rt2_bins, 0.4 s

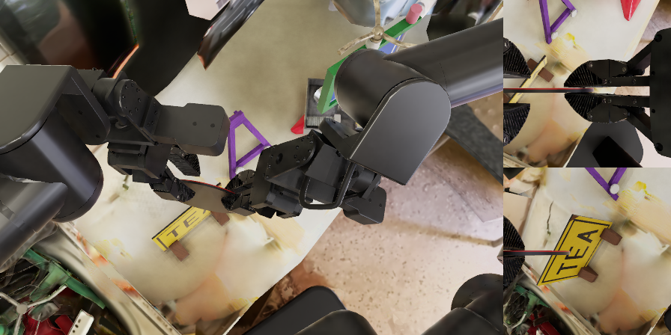R 327 -85 285, 35 37 -86, -68 73 3, 5. L 377 -40 321, -25 -19 -95, -68 73 3, 24. Camera 146 6 1040, 25 -18 -95, -57 -82 0

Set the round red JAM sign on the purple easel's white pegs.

0 128 128 128 128 128 128 255 126 126 119 128 128 128 195
